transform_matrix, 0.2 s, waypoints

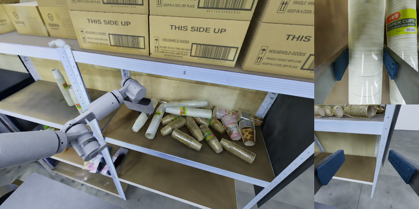R 303 -333 -29, 95 17 -27, 17 -98 0, 77. L 667 298 56, 37 -5 -93, -8 -100 3, 45. Base. Head 17 39. Camera 56 16 684, 74 24 -63, 31 -95 0
right matrix: 0.261 0.175 0.949 0.303 0.051 -0.985 0.167 -0.333 0.964 0.005 -0.266 -0.029; gripper: 0.077
left matrix: 0.926 -0.077 0.369 0.667 -0.062 -0.997 -0.054 0.298 0.372 0.027 -0.928 0.056; gripper: 0.045
base: 0.000 0.000 0.000
head: 0.301 0.680

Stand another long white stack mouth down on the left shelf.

right matrix: 0.261 0.175 0.949 0.302 0.053 -0.985 0.167 -0.333 0.964 0.006 -0.266 -0.029; gripper: 0.076
left matrix: 0.880 -0.328 0.344 0.599 -0.271 -0.941 -0.204 0.306 0.391 0.086 -0.916 0.089; gripper: 0.039
head: 0.297 0.680
